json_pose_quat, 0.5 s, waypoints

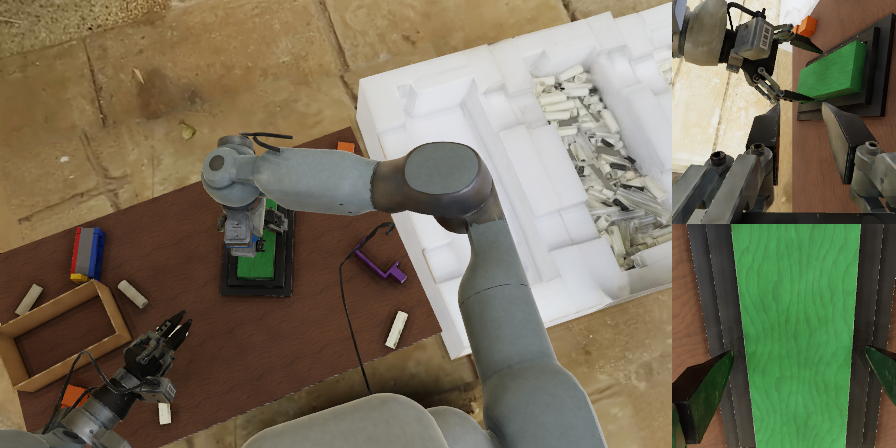R 497 39 212, -2 0 -100, 31 95 0, 85. L 349 196 320, 60 -77 -24, -44 -6 -90, 28. Camera 98 -5 1447, 29 -9 -95, -29 -96 0
{"right": {"position": [0.497, 0.039, 0.212], "rotation": [0.012, -0.155, -0.988, 0.000], "gripper": 0.085}, "left": {"position": [0.349, 0.196, 0.320], "rotation": [0.082, -0.397, 0.680, -0.611], "gripper": 0.028}}

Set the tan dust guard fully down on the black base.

{"right": {"position": [0.501, 0.037, 0.234], "rotation": [0.010, -0.157, -0.988, -0.001], "gripper": 0.086}, "left": {"position": [0.397, 0.315, 0.319], "rotation": [0.013, -0.593, 0.692, -0.411], "gripper": 0.027}}
